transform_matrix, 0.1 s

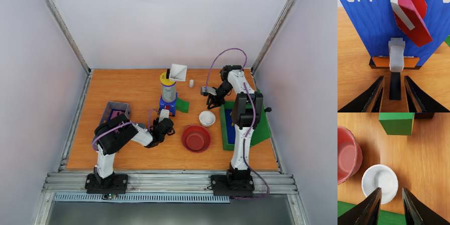R 396 -220 99, -21 47 -86, 97 -1 -24, 30. L 347 26 36, 86 -14 -50, -16 -99 1, 31. Camera -160 -12 966, 51 2 -86, 1 -100 -1
right matrix: 0.122 0.970 -0.211 0.396 0.885 -0.010 0.466 -0.220 0.450 -0.243 -0.859 0.099; gripper: 0.030
left matrix: 0.491 -0.156 0.857 0.347 -0.071 -0.988 -0.139 0.026 0.868 0.008 -0.496 0.036; gripper: 0.031

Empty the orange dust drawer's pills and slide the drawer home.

right matrix: 0.123 0.970 -0.210 0.395 0.885 -0.012 0.466 -0.220 0.450 -0.243 -0.859 0.099
left matrix: 0.492 -0.154 0.857 0.347 -0.068 -0.988 -0.139 0.026 0.868 0.010 -0.496 0.036; gripper: 0.032
